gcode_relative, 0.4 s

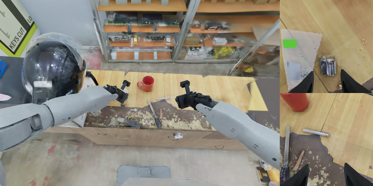R 524 -177 175, 54 20 -82, 34 -94 0, 51. L 595 169 44, 36 -25 -90, -57 -82 0, 39. Base. Head 0 62. Camera 162 62 892, 48 0 -88, 2 -100 1

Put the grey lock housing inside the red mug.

T1 G91 G1 X0.0 Y0.0 Z0.0 A0.0 B0.0 C0.0 S51.5
T2 G91 G1 X0.0 Y0.8 Z-3.1 A0.2 B0.2 C0.2 S40.0
